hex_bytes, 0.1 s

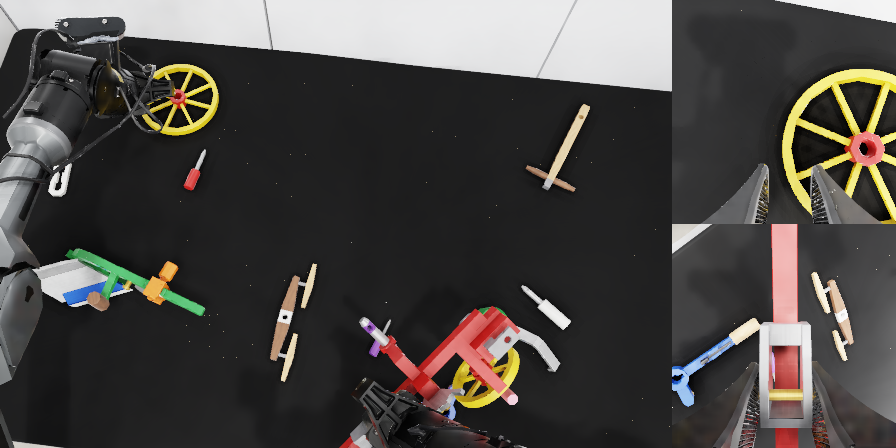R 46 631 39, -35 89 29, -68 -45 57, 23. L -283 742 478, -5 87 49, 100 0 10, 21. Camera 800, 0 93 36, 100 0 0

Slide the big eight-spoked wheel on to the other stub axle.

800800800800800800FFF801800806800800800CB9
